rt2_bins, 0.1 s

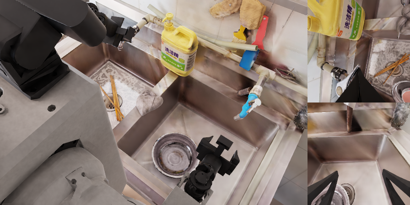R 446 -249 255, 94 0 -35, -1 -100 -2, 89. L 540 245 402, 54 -30 -79, -84 -15 -52, 0. Camera 17 -264 1041, 45 33 -83, 60 -80 0

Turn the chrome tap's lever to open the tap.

0 128 128 128 128 128 128 3 130 127 128 128 128 128 255
